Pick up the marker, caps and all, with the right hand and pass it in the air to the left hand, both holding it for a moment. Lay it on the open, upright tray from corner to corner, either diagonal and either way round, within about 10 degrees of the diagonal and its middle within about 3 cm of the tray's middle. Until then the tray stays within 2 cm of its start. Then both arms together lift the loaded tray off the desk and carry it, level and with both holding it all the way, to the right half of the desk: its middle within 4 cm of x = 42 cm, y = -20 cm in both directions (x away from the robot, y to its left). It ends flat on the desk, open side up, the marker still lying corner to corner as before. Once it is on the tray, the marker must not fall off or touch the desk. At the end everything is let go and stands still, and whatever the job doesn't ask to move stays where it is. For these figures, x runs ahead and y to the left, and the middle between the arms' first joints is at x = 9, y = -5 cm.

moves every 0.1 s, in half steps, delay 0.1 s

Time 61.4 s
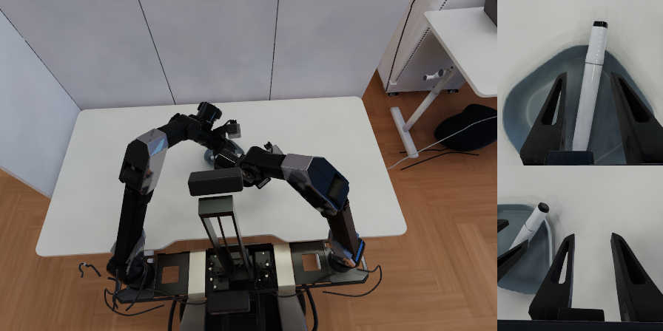C560 R505701365516582556565534432032 L486707385563577509517498401038

R467516513 L473484516487468489500
R469518511498502498500 L466486521487468489500
R469516511 L462490525487468489500
R467516511 L455494528485468489500
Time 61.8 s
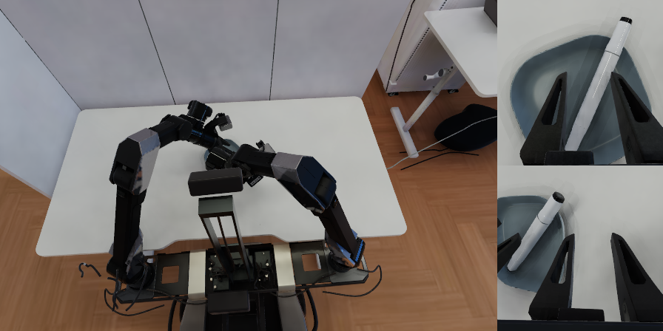C560 R499702367516582556565534432032 L480705388566574516538486409038

R467518511 L451496530485468491500
R471518510 L451498530489472491500
R477516508 L460498525491478493500
R481512506 L466498519492482495500
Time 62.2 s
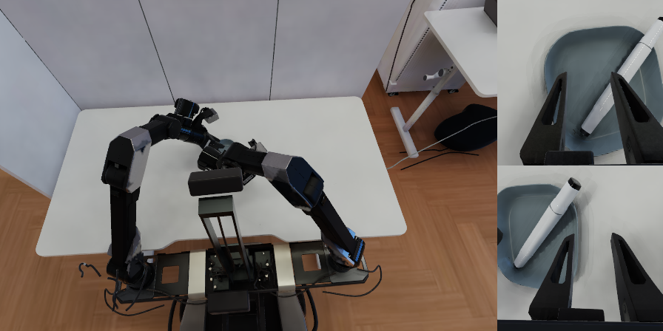C560 R494704369516582555565534432032 L473705393567571521553475419038

R486510505 L475498516494486496500
R492506503 L485498509498492496500
R494504503 L487498507500494498500
R494502503 L489496507498494498500
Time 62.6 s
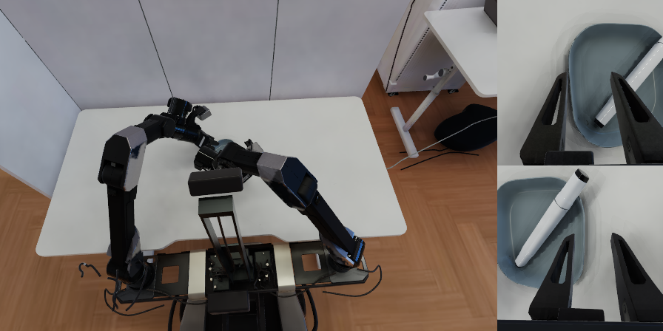C560 R492705370517582555565533432032 L467706397566571525560469426038

R492502503 L487494511498492498500
R494504501 L485496509498492498500
R494504501 L487498509498492498500
R494502501 L487498509498494498500
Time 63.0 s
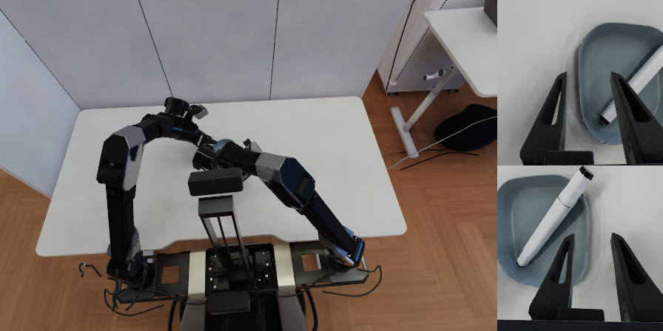C560 R490706371517582555565533431032 L465706398566570526563467430038

R496500502 L492498505
L496496504
L500496502
L500496502
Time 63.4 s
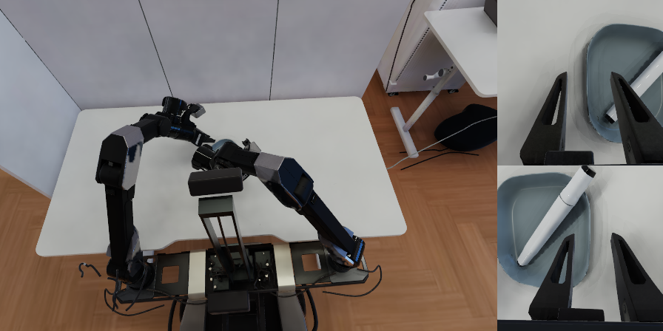C560 R490706371517582555565533431032 L463706399566570527564466431038

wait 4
R496514506 L502510494500498498495
R493528509 L505524490500496498495
R497526508 L503522490
R500528506498500498495 L505518490500498502493
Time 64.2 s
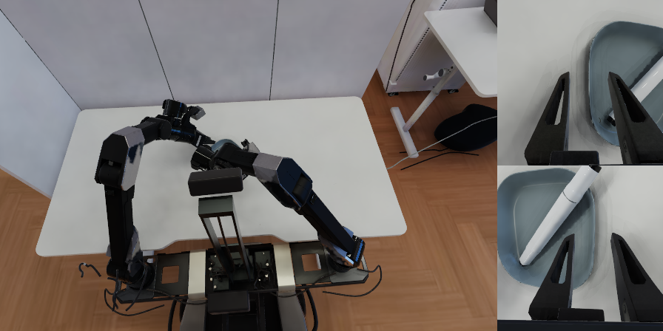C560 R488708372516582556565534432032 L463709398566569528565465433034

R498524506498500498495 L504516494502498500494
R498526506 L505520490
R498524506 L507516493
R500522506 L508512495
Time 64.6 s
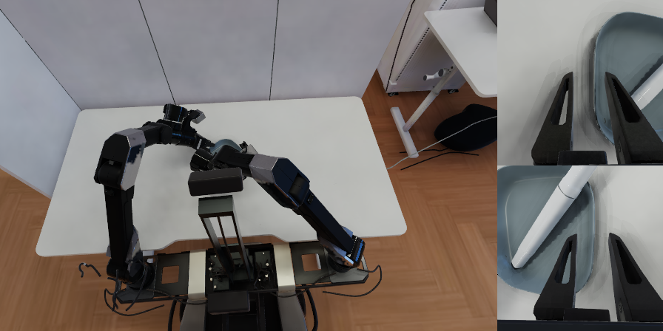C560 R487712372516582555565534432027 L463712398566569529566466433028

R502518504 L506510495
R502516504 L507512493
R501516506 L506514495
R501516506 L506512495
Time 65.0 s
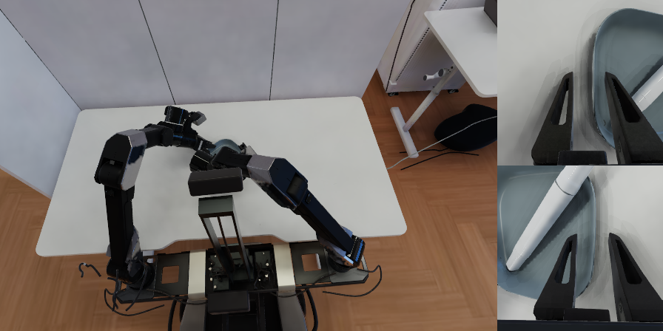C560 R486714373516582555565534432027 L464713397566569530566466433028

R504512504500500500473 L504510496498500502472
R504508502500500500473 L502506496498500502472
R506502500498500498487 L502504498500500502486
R506502499
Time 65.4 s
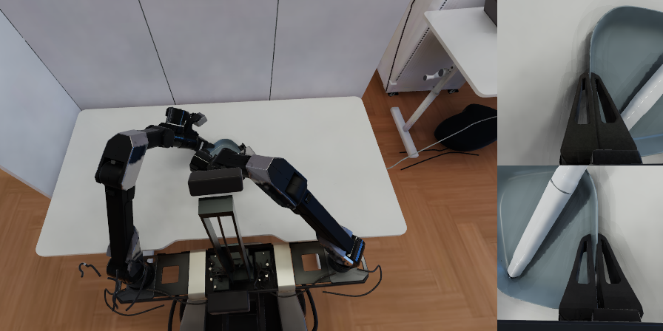C560 R486716374515581557564536432005 L464714397566569529566465433003

R506504499
R506506499
R504504498
R504504498
